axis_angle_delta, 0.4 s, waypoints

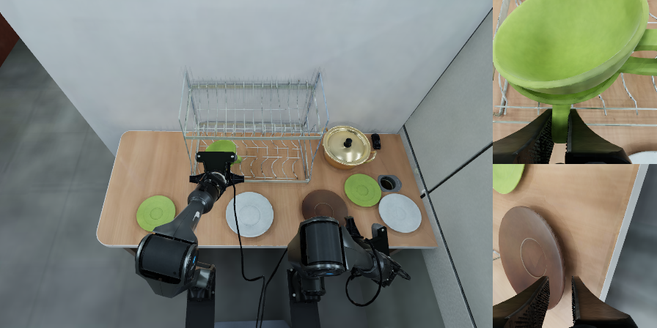R 127 -270 54, 60 11 -80, -78 -15 -61, 21. L 313 112 88, 58 0 -82, 1 -100 1, 13. Camera -141 29 936, 51 -1 -86, 1 -100 1

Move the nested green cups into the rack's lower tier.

right position: 0.1 0.5 0.0; rotation: 0.81 -0.25 0.54 1.9; gripper: 2.1
left position: 0.1 -0.4 -0.8; rotation: 0.36 0.04 -0.93 2.7; gripper: 1.3
